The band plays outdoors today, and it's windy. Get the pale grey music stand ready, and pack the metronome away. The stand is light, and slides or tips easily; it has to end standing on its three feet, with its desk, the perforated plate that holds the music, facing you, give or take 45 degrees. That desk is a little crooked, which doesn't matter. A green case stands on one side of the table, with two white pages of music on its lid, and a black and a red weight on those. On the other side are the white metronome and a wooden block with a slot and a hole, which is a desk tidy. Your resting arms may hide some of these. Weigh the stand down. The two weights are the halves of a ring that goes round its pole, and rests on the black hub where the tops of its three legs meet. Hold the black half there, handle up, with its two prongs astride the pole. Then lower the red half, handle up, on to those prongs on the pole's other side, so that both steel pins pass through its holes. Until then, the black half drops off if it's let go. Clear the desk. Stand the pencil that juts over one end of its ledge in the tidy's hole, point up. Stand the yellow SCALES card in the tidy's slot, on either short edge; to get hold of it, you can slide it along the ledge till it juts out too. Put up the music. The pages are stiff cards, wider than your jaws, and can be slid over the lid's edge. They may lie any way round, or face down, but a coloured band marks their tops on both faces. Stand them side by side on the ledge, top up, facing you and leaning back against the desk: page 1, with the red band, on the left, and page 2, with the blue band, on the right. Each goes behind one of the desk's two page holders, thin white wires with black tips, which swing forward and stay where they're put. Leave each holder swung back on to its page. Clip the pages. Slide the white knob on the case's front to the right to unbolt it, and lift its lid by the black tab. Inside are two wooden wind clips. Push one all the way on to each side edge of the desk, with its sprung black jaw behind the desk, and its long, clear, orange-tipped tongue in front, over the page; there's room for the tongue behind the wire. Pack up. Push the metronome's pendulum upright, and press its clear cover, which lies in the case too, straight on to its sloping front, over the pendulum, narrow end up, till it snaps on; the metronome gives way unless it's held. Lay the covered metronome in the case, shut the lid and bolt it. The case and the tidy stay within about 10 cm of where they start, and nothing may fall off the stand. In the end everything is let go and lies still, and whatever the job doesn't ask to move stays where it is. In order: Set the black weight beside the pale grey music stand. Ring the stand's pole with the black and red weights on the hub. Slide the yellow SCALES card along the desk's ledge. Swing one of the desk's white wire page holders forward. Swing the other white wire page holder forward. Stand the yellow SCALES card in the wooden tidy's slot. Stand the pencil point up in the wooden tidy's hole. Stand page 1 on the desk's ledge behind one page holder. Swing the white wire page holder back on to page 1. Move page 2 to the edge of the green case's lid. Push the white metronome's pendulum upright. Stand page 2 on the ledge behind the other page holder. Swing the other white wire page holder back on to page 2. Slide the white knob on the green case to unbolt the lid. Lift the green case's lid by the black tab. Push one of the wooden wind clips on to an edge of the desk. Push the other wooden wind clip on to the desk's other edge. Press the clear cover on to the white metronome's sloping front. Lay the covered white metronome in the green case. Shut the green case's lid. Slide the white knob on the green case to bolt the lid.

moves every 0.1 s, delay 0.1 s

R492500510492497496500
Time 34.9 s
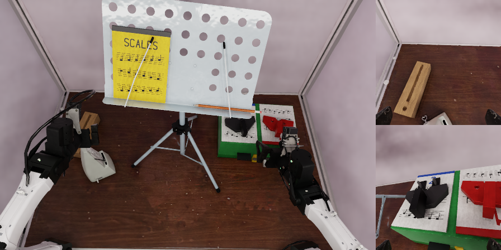C558 R575725373474534590594531516095 L413712380499553585600501501094

R483499520485495492500
R473496531474491487500
R467494535468489483500
R469500527463491482500
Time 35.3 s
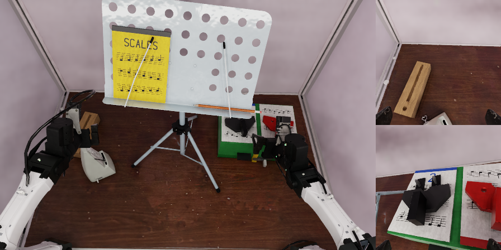C558 R571724382474549583595527514095 L413712380499553585600501501094

R474511518459493482500
R482522505460497482500
R489524499462500482500
R495521491469502481460
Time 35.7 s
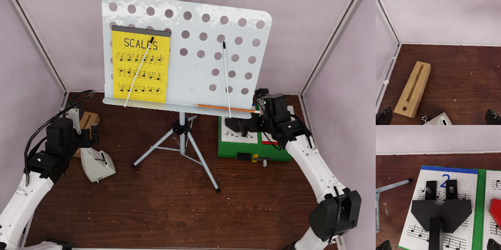C558 R560721396476575561597520514095 L413712380499553585600501501094

R497515488475502481460
R501511483481502482464
R503507483486502485489
R507506483490502488493
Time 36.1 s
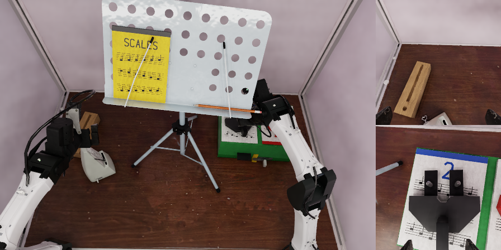C558 R556725397487589544599509512049 L413712380499553585600501501094

R508504486493502492500
R508502490496502494500
R505500494498502496500
R503499497499502497500
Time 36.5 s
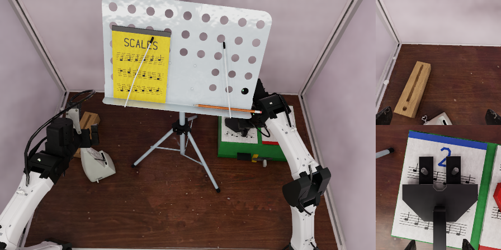C558 R557726394493592538599503512046 L413712380499553585600501501094

R502498498
R502498498
R502498498
R502499498
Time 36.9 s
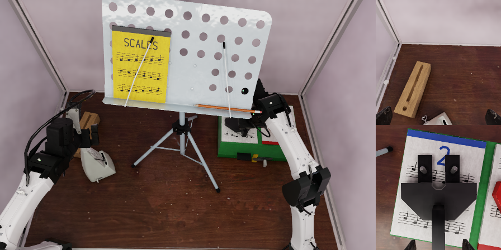C558 R557726394493592538599503511046 L413712380499553585600501501094

R502499498
R502499498
R502499498
R502499498
R502499498
R502499498
R501499499
hold
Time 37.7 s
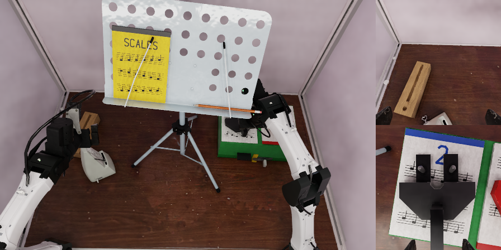C558 R558726394494593537599502511046 L413712380499553585600501501094

hold
hold
hold
hold
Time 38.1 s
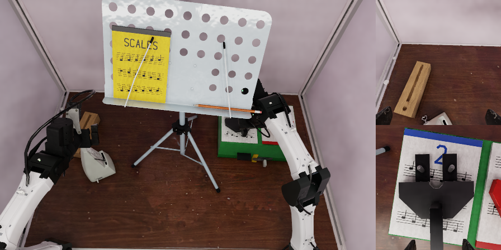C558 R558726393495593537600501510046 L413712380499553585600501501094

hold
R499506502
R498513505
R497524509499499500500
R495533513
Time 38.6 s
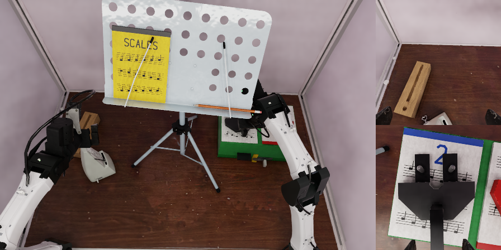C558 R557728394496593537600501510046 L413712380499553585600501501094

R494533514499499500500
R494531515
R496522511
R497512507
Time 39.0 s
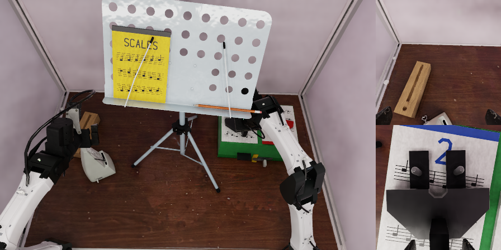C558 R556736397497594535600500510046 L413712380499553585600501501094

R498506504501499501460
R499504503501499501460
R499504502500499500471
R499504502500499501485
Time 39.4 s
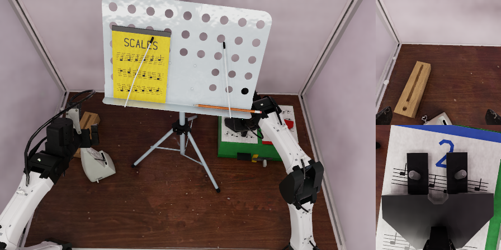C558 R556738398497593535600500510016 L413712380499553585600501501094

R499504502500499501485
R499504502500499501485
R499504502
R499504502
R499504502
R499504502
R499504502
R499504501
R498504501
R498504501
R498504501
R498504501
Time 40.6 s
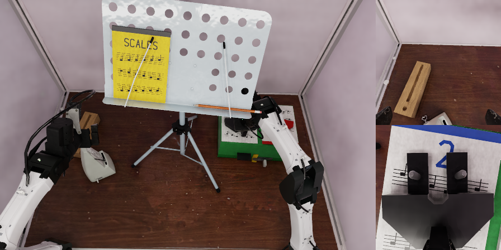C558 R556738398496593536600500510016 L413712380499553585600501501094

R498495501
R498486500
R505470497501500503490
R512455493502501506490
R526438480504502512490
R540424474508504518490
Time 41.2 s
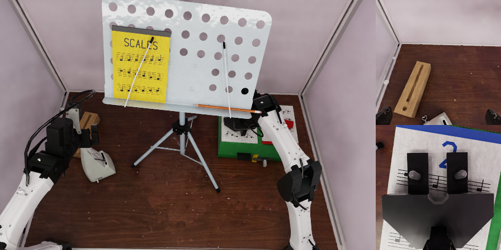C558 R556735398494594533599502510016 L413712380499553585600501501094

R548418462511506521490
R548410452515506524490
R534414443517505524490
R521426439517503525490
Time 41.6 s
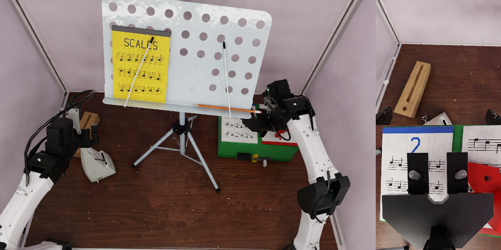C558 R572720387484592537598517500016 L413712380499553585600501501094

R503451434512501522490
R490471432507501519490
R471489436501499514490
R458500442497498509490
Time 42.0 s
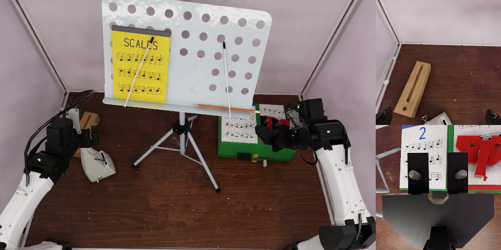C558 R576711365472586542594533497016 L413712380499553585600501501094

R442505450496494505490
R437509455496492501490
R437505460499493500490
R438500464503493501490
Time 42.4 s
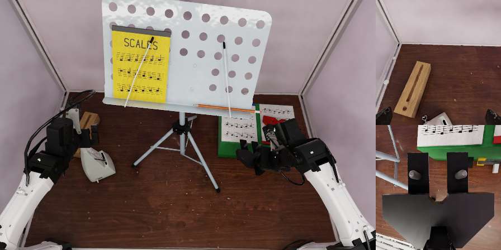C558 R558718347466589529594534505016 L413712380499553585600501501094

R437495466505494505490
R436493468506495508490
R434493470504499510490
R431494472502501511490
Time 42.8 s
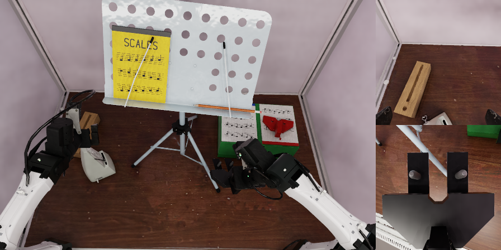C558 R534721331461590522592535520016 L413712380499553585600501501094

R430504480499509509490
R430512487496516506490
R438523502496527500490
R444528514497535495490
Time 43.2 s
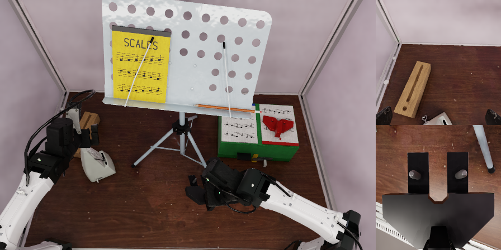C558 R517730323464592517593534515016 L413712380499553585600501501094

R459536526502541489490
R472543531505544484490
R491548531509543479490
R503550530512542476490
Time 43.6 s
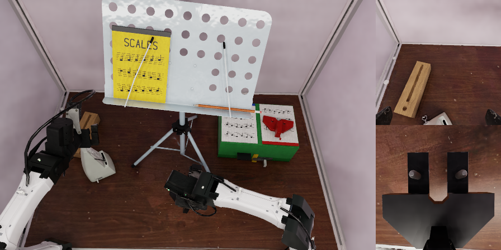C558 R501750327485597521597519483016 L413712380499553585600501501094

R511541525513534480490
R513531520513526484490
R515515514512517490490
R510503511510510495490
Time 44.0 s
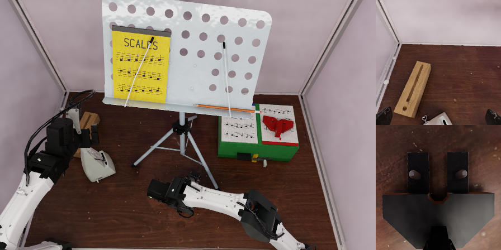C558 R501770333512595527590501456016 L413712380499553585600501501094

R509500507507506497490
R508502505505504497490
R509501504504503496490
R509500502503502496490
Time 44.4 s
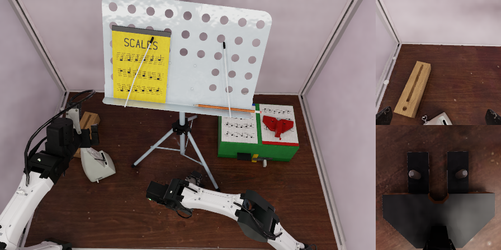C558 R501771335514594532588503452016 L413712380499553585600501501094

R509500502502502496530
R509500502502502496530
R509500502502502496527
R511499501502502495500
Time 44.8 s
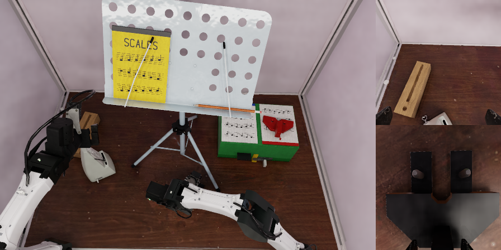C558 R500772335513594532587505452044 L413712380499553585600501501094

R511499501502502495500
R512499501502502495500
R512499501502502495500
R512498501502501495500
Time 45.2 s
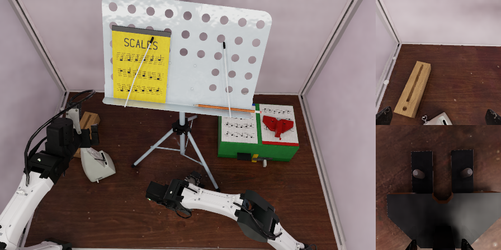C558 R500772335513594532587505451044 L413712380499553585600501501094

R511497501502501495500
R511496501502501495500
R511496501502501495500
R511496501502501495500
R511496501502501495500
R511496501502501495500
R511496501502501495500
R511496501501501495500
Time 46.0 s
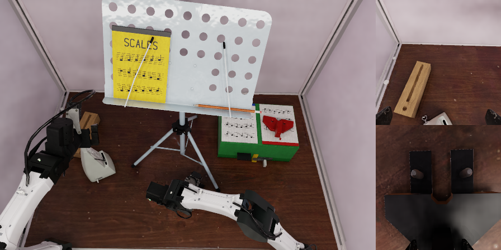C558 R501773335513594533587505451044 L413712380499553585600501501094

R510496500501501495500
R507497500501501496500
R505497500
R503497500
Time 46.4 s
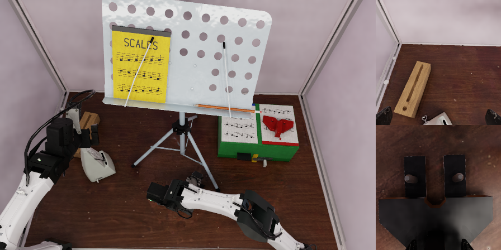C558 R503772335516593533587503451044 L413712380499553585600501501094

R502497500
R502498500
R501498500
R501498500
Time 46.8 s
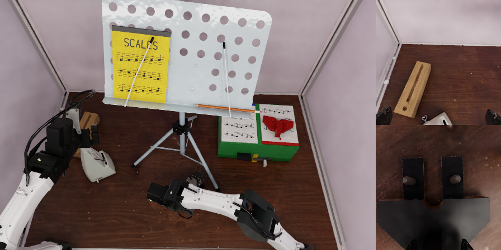C558 R503772335517593534587502450044 L413712380499553585600501501094

R500498500
R500498500
R500498500
R499498500
R500498500
R499498500
R499498500
R499498500
R498487497 L514504494503507500500
R496476493 L527509487507514500500
R504463496501499499500 L548514476511520499500
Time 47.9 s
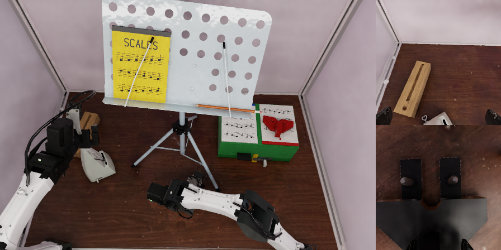C558 R504771335518593533587501450044 L414714379500553585600501499094

R513455500503498498500 L562509469516524498500
R539458514506497494500 L569505467519523496500
R556454526509495493500 L568506468519519494500
R571454536514492496500 L563511469517513493500
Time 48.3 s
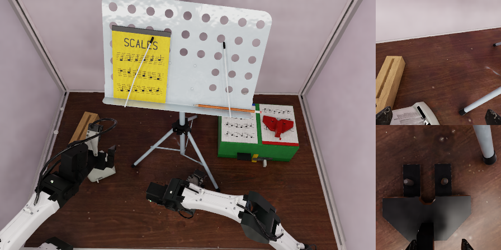C558 R509763335522591536588497452044 L434726365524547585596502472094

R576457545518490499500 L557515471516508493500
R573462549523487503500 L553517471515503492460
R563464551527484506500 L550517471515501491460
R557465553531484505500 L550518472514499491464
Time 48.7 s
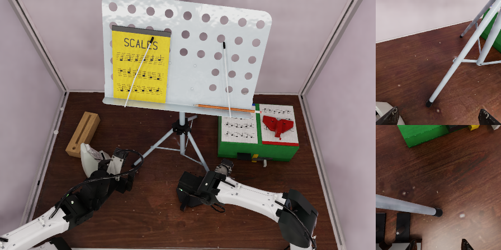C558 R534755343524585547590499457044 L452736353536540584591505458068

R555464556533485504500 L550518472514498490489
R555463557534488500500 L551514472514497488493
R557461557535491497500 L552512472513497486500
R556460557535493493500 L551511474512496484500
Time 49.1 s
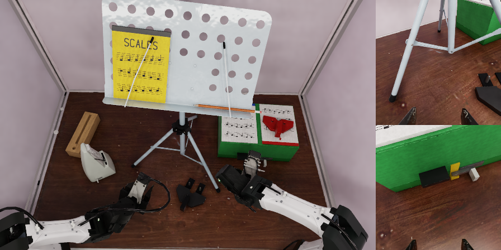C558 R560749356518569570594509467044 L472751339543533584587511451045

R556459558535495490500 L551511476511496482500
R547458558533495489500 L547508480509496481500
R540457558532495488500 L546503482508497480500
R528457554529494490500 L537498485506497480500
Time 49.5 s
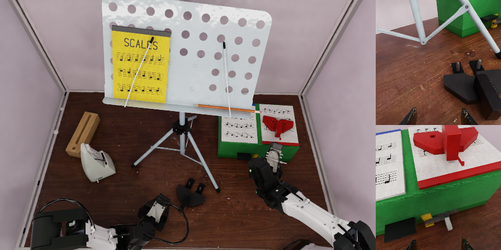C558 R579746367525551582595505468044 L484763331546527585585513450045

R518460550526492491500 L530500487505497482500
R510466543522491493500 L522501489503497485500
R507469536519491494500 L518502491502497487500
R504471528517492496500 L514500492502498489500
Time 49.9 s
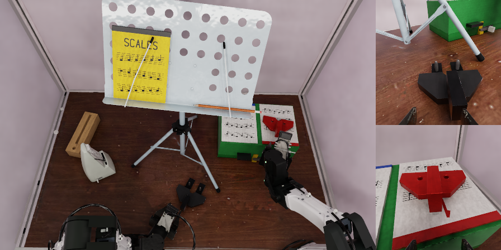C558 R589740381528533590595500470044 L494768325549518585586507450045

R502474523515493497500 L512500494501498491500
R498477516512493498500 L508498496501498492500
R496480511510494499500 L506495498501498494500
R495482507509495500500 L505493500500498494500
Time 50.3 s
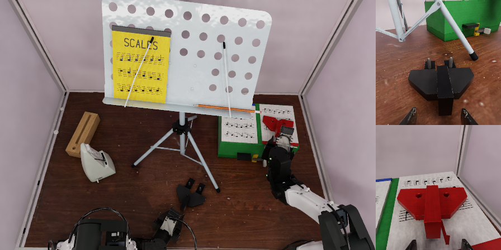C558 R590738385527527592596499472044 L496770324549516586586504450045

R496483506508495500500 L504493500500498495500
R496485505507495501500 L504494500500499495500
R497487505506496501500 L504495500500499496500
R497488504506496501500 L504495500500499496500
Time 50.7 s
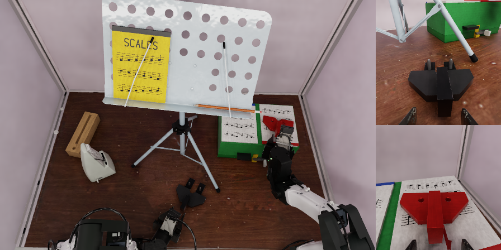C558 R590737385527525593596499473044 L496769324549515586587503450045

R497488504506496501500 L504496499500499496500
R497488504506496501500 L504496500500499496500
R497488504506496501500 L504496499500499496500
R497488504506496501500 L504496499500499497500
R497488504506496501500 L503496500500499497500
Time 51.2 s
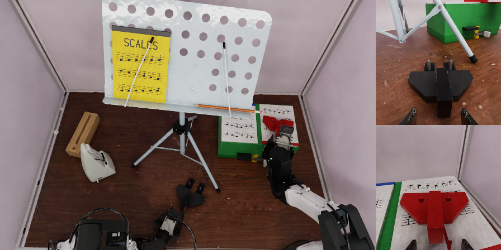C558 R590737386526525593596499473044 L496769324549515586587503450045

R498489504505497501500 L503496499500499497500
R498490503505498501500 L504496499500499497500
R499492502503498500500 L504496499500499497500
R499494501 L503497499500499497500
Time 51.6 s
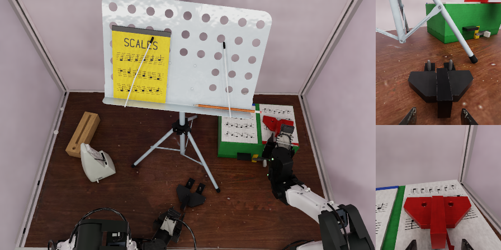C558 R589735386524522595597500476044 L496769324549515586587503450045

R500496501 L504496499500499497500
R500496501 L504496499500499497500
R500496500 L504496499500499497500
R500496500 L504496499500499497500
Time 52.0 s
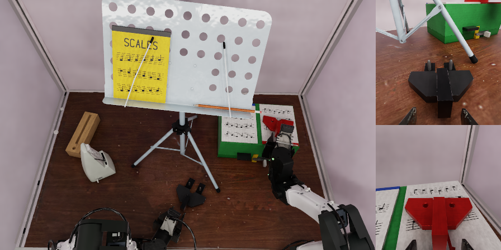C558 R589735386523522595597500477044 L496769324549515586587503451045

R500496500 L504496499500499497500
R500496500 L503497499500499497500
R500496500
R500496500
R500496500
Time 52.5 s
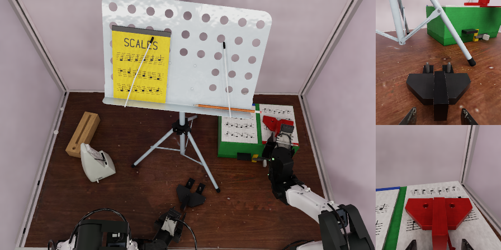C558 R589735386523522595597500477044 L497768324548513587587501451045

R500497500
R500497500
R500497500
R500498500
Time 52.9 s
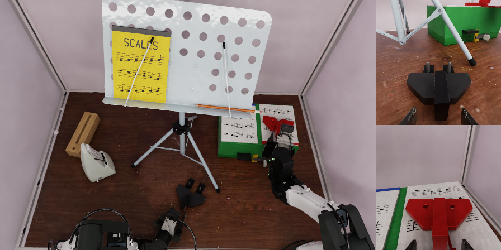C558 R589735387523521595597500477044 L497768324548513587587500452045

R500498500
R502499507 L503501505
R504500514 L506502509
R506503525 L510503517500499500500
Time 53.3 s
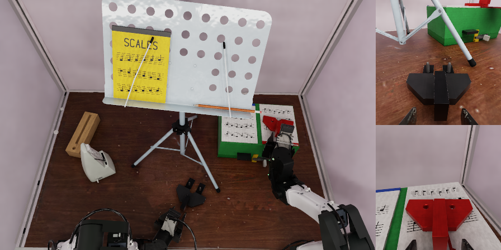C558 R589735387523521595597500477044 L497768324548513587587500452045

R505503534 L512504521500499501500
R503497536 L513505527500498502500
R501492533503498501500 L513506527500498503500
R499489522503498501500 L512507523500500504500
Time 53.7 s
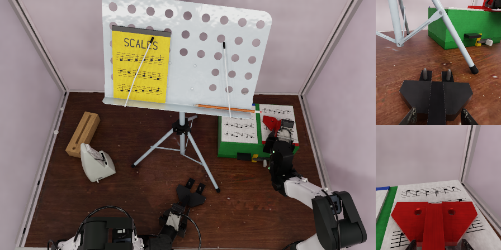C558 R592739394524524594597499476044 L501768329546511588589496454045

R498490515503498501500 L510509519500500506500
R497492509502499501460 L506509512500501507500
R497493507502499501460 L503508507500502507500
R498492507502500501471 L501507504500502507500
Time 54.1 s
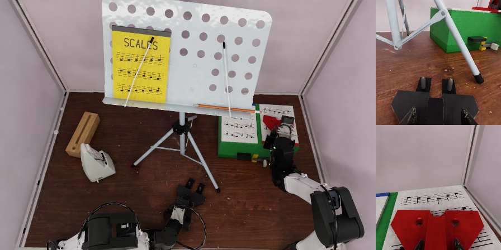C558 R592738397522523595597500477023 L504768334544511589590495456045

R498493507502500500485 L500507504500502506500
R499493507502500500485 L499507504500501506500
R499493507502500501485 L499507504500501506500
R499493507 L499506504500501506460
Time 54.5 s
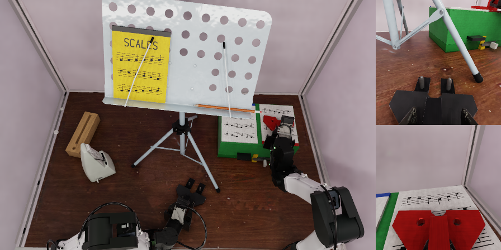C558 R592738397522523595597500477016 L504769334544511589590496456045

R499493507 L499506504500501506460
R498493506 L499506504500501506471
R498493506 L500506504500502505485
R499493506 L500506504500502505485
